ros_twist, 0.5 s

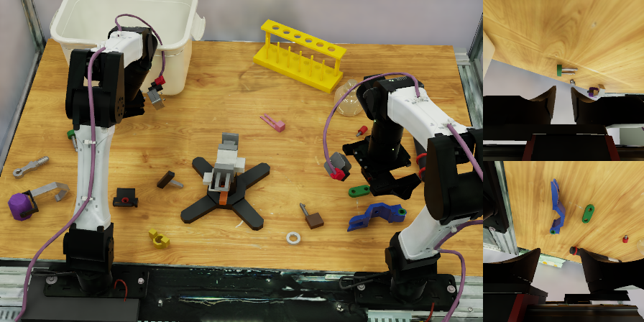R 201 -286 118, -6 -1 -100, 92 38 -6, 85. L 404 366 73, -1 46 -89, -87 -44 -21, 32. Camera -668 0 1199, 64 2 -77, 3 -100 0

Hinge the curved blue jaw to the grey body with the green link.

right_twist: {linear: {x: -0.024, y: -0.021, z: -0.045}, angular: {x: -0.01, y: -0.01, z: -0.12}}
right_gripper: {position: 0.085}
left_twist: {linear: {x: 0.001, y: 0.001, z: -0.004}, angular: {x: 0.00, y: 0.01, z: -0.01}}
left_gripper: {position: 0.033}
